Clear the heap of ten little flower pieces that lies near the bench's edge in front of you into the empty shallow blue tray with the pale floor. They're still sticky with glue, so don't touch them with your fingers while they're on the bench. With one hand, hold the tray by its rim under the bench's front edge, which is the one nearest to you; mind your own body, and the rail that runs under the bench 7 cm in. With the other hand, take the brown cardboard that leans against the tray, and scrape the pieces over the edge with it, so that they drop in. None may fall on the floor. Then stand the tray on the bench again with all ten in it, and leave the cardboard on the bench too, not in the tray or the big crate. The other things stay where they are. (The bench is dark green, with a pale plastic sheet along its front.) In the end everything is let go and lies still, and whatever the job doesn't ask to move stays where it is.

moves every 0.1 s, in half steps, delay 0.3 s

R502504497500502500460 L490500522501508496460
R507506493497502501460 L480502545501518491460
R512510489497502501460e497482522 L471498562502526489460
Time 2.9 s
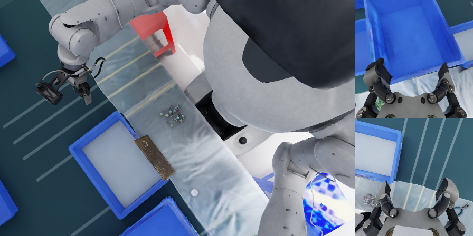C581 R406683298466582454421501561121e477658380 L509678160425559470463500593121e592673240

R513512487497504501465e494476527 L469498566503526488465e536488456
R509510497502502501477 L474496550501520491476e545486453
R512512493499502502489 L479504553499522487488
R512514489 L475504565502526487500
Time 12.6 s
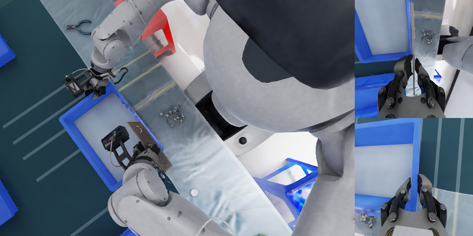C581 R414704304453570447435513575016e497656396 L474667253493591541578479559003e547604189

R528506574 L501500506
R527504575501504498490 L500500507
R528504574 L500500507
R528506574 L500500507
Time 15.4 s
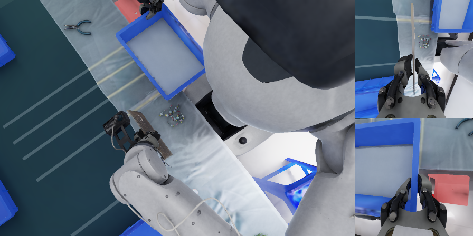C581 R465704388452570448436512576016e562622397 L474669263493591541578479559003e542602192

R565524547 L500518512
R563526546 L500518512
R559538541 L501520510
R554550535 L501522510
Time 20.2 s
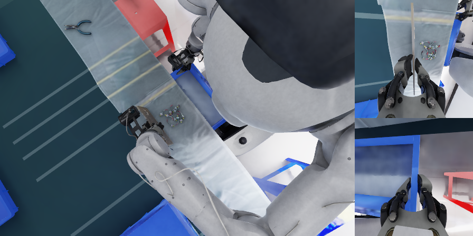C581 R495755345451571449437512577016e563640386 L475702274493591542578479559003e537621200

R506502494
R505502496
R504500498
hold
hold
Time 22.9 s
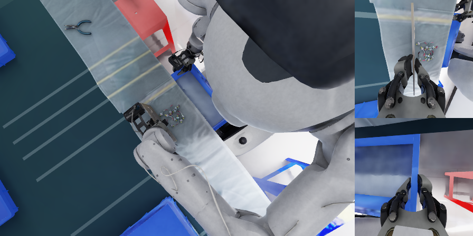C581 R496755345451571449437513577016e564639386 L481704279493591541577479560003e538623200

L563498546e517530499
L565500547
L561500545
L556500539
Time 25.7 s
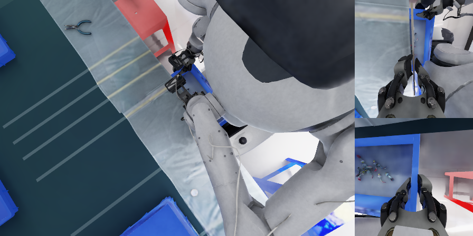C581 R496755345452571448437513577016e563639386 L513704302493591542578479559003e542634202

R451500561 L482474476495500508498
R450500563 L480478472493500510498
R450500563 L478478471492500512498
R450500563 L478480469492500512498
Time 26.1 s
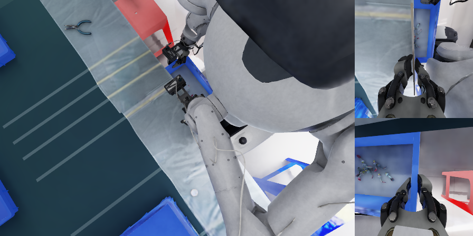C581 R489755356452571448437514577016e559640391 L511700298490592538579484560003e542630199

R453500565 L479484470492500512498
R453500568 L478490469492500512498
R458500568 L480492472492500512498e510492488
R472498572 L483498472492500512498e511496490
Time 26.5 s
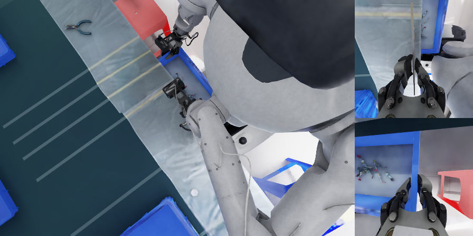C581 R480755367452571448437514577016e553642395 L508697292483593534580493560003e543626197

R486498577 L483502475492500512498
R495502578 L483504475493500510498
R510500573 L482504476493500510498
R523496570 L481504474491500511498
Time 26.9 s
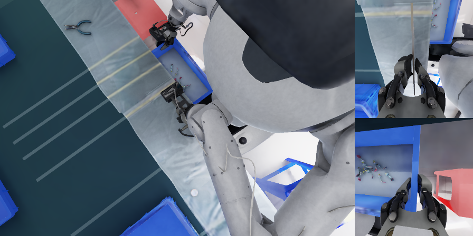C581 R475754382452570448437513577016e546642399 L503696286474593528580504560003e545624195

R532496568 L483504475491502511498
R538486566e489472521 L483506475492502512498
R541472558e496462524 L483506475492500512498
R544468553 L483506475491500511498
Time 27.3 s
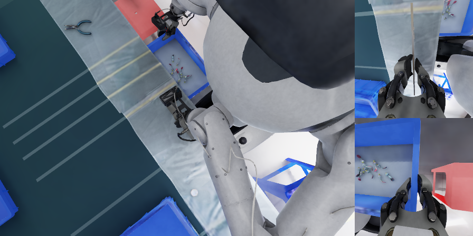C581 R478754393451570448437513577016e543641402 L500697282469592523579512560003e545622194

R543460545 L483504475491500511498
R538448537 L481504474492500512498e509502494
R533442534 L483506475492500512498e512504493
R527436525 L488508475492500509498
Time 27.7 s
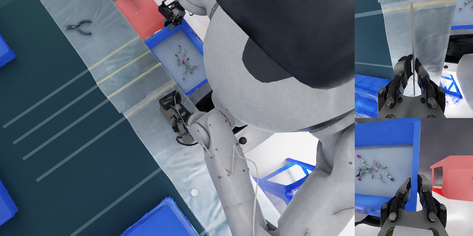C581 R487748404452570448437513577016e544633406 L497698276461590517578523558003e546621192

R517428518 L486506474492500509498
R513428513 L483504475492500512498
R503428507 L481506474492500512498
R494428498 L483508472491500511498
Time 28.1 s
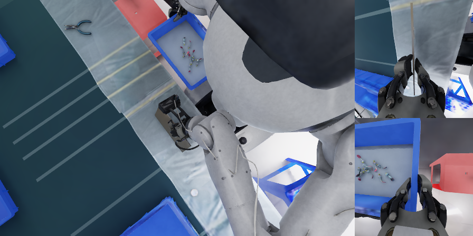C581 R492735408451570448437513577016e548622407 L494700271454588513576532556003e547621192

R486428496 L481506471491498511498
R479434489 L481506474491498511498
R470438480e534470477 L481506474491500511498
R464440474e540486471 L481506474492500509498
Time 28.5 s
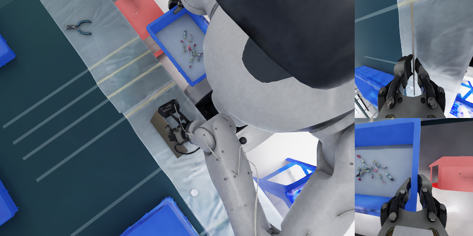C581 R491723408451570448437513577016e551612407 L491701267448585508573540555003e547620191

R451450473 L481504474492500512498e510504495
R444458466 L481504471492500512498e510506495
R446466462e515506488 L485510471492500509498
R445478459e514522490 L483508472491500511498
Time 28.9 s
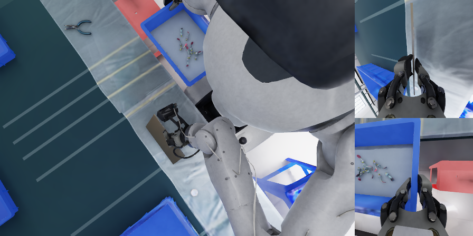C581 R485711403452571449437513577016e557606404 L486701262440580503569550552003e548620191

R439488455 L481506474492500512498
R437492454 L483506475493500510498
R438496452e493540503 L483506472491498511498
R436498451e494552501 L481506471491498511498
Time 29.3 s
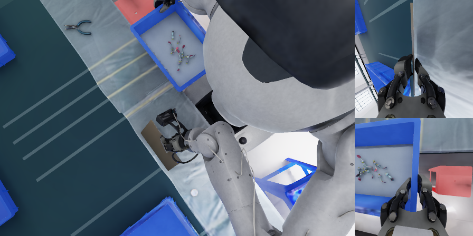C581 R475707395452571449438513577016e558608402 L484703257434575499566558549003e549620190

R432496451 L483506475491500511498
R434496452 L483506475491500511498
R436498448e477548506 L483508475491500511498
R439500448e479556503 L481506474492500509498e508510498
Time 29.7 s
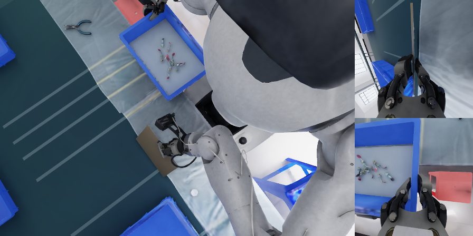C581 R465707387452572449438513577016e557614403 L481704252430571494561564546003e549620190

R432496451 L485508476492500509498e508512498
R432496451 L483506475493500510498
R439498448 L485508476493500510498
R439498448e461548505 L486510477495500508498
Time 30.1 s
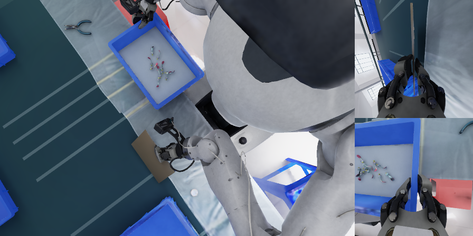C581 R452708377452571449438513577016e551623405 L477705247424564490555572541003e549622190

R437498447e456550505 L490514482494500506498
R434494447 L491514485494500506498
R442500453 L492516490497500505498
R455506463 L494516494498500503498
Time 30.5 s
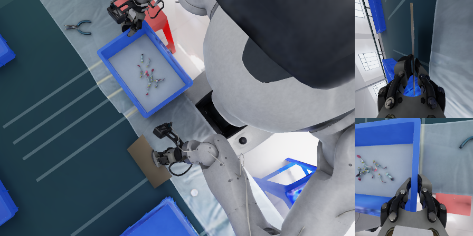C581 R441709368452572449438513577016e543630407 L474707242420559488551577538003e550623191

R463508473 L496514495
R468508479 L495510497499500502498
R478502486 L497506498
R486508493 L497506501
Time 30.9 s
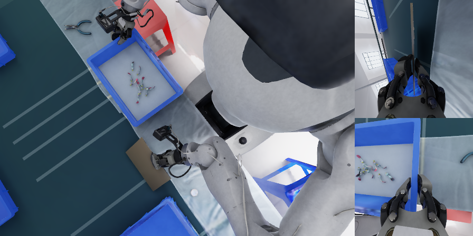C581 R433709361452571449437513577016e536635408 L473709241419557487549579537003e550625191

R491512496 L498508499e509514501
R489514498 L498508499e509514501
R489510498 L497506498
R489508498 L496504499
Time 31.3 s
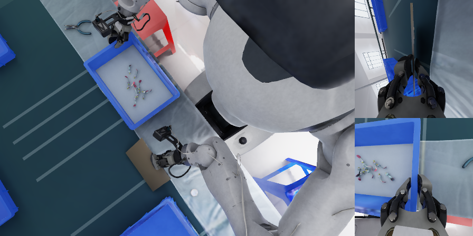C581 R430712359452571449437513577016e532638408 L473711240418556486549579536003e550626192

R491508496 L496504499
R491508499 L496504502
R491508499 L496502499
R491504499
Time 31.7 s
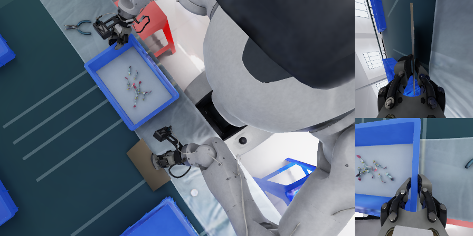C581 R430714358452571448437513577016e531639408 L473712240419556486549579537003e551628192

R493498500
R494498501
R494498501
R494498501
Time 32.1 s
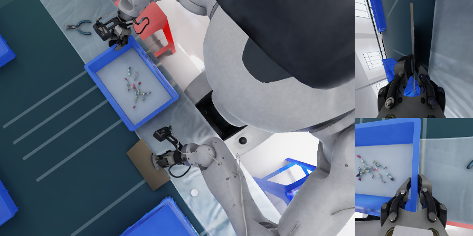C581 R429715358452571448437513577016e530640408 L473713240419556486549579537003e551628192

R494498501
R497498501
R497500501500500500540 L499500502499500502540
R497500501500500500540 L499500502499500502540
R499500502500500500533 L502502501500500500540
R501502503500500500513 L503502499498500499540
L503502499498500499540
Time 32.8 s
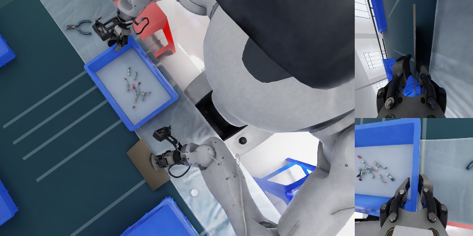C581 R428715357452571448437513576031e530640408 L473713240418556486548580537020e551628192

L500500500500500500540
L500500500500500500540
L500500500500500500535
L500500500500500500521
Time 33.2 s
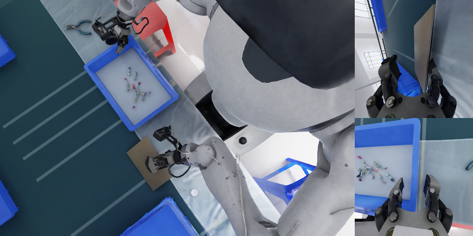C581 R428715358451570448437513576054e530640408 L473713240418556486548580536085e551628192

L500500500500500500508
hold
hold
hold
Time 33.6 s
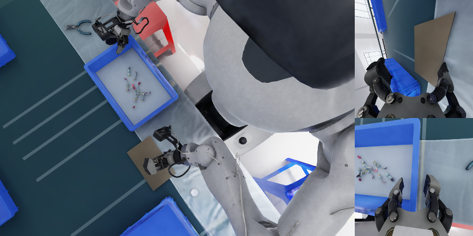C581 R428715358452570448437513576054e530640408 L473713240418556486548580536119e551628192

hold
R504478505 L512484508
R508454510 L525468516
R510428514 L522438510
R515418517 L512416496
R513424516 L503414488e530458469
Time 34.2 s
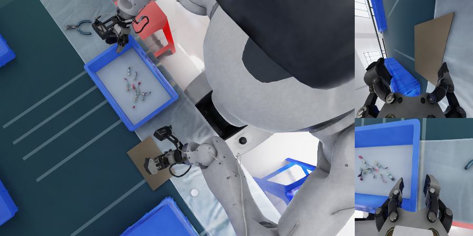C581 R429711358452570448437513576054e532638408 L475710242418556486548580536119e551626191

R512438515 L501420491e531466475
R506466509 L501454496
R502488504 L498480499
hold
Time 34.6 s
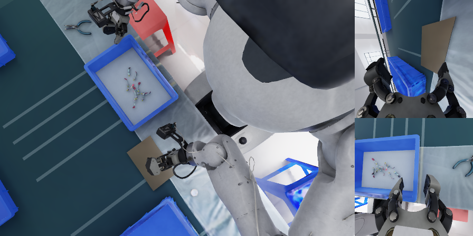C581 R431698361452570448437513576054e536632409 L477697241419556486549580536119e554620187

hold
hold
hold
hold
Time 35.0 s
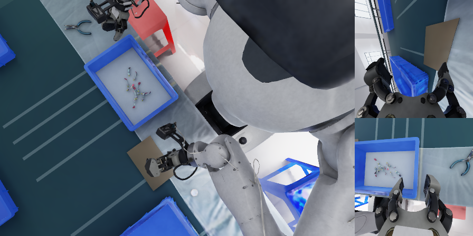C581 R431695362451570448437513576054e537630410 L477693240418556486548580536119e556618186

hold
hold
hold
hold
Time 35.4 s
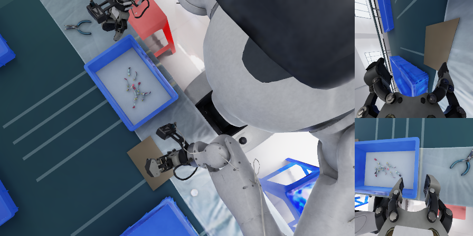C581 R431695362451570448437513576054e537630410 L477693240418556486548580536119e556618186

hold
hold
hold
hold
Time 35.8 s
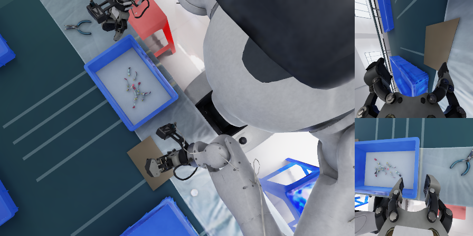C581 R431695362452570448437513576054e537630410 L477693240418556486548580536119e556618186

hold
hold
hold
hold
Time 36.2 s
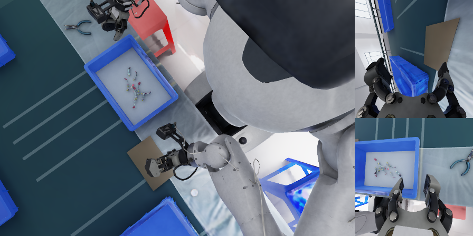C581 R431695362452570448437513576054e537630410 L477693240418556486548580536119e556618186

done
